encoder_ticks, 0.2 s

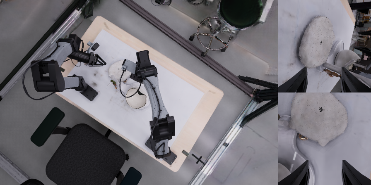R joints 51 123 107 -57 -17 -52, 264 97 105, -6 40 -91, 96 26 5, 49. L joints 38 78 34 -64 55 22, 190 283 89, 37 -75 -55, 22 -50 84, 51. Camera 115 -56 1008, 8 7 -99, 62 -79 0
2629,3447,3262,1400,1851,1453,49,2477,2931,2439,1320,2675,2303,51

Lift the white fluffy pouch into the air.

2627,3502,3287,1396,1810,1414,50,2486,2957,2409,1334,2714,2324,50
